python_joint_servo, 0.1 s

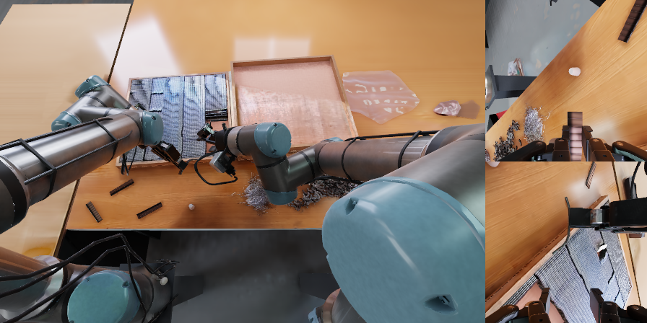R joints 114 -70 131 -190 -67 65, 420 142 112, 37 60 -71, 37 60 71, 48. L joints 82 -79 125 -113 -130 33, 358 221 93, -38 -60 -70, 37 60 -71, 18. Camera 48 24 787, 42 1 -91, -1 -100 -2
right.servo_j([1.996, -1.226, 2.284, -3.319, -1.162, 1.129])
right.gripper.move(0.048)
left.servo_j([1.431, -1.387, 2.176, -1.965, -2.275, 0.568])
left.gripper.move(0.018)

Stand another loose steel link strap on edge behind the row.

right.servo_j([1.996, -1.226, 2.284, -3.318, -1.163, 1.130])
left.servo_j([1.392, -1.252, 2.021, -1.978, -2.291, 0.519])
left.gripper.move(0.000)
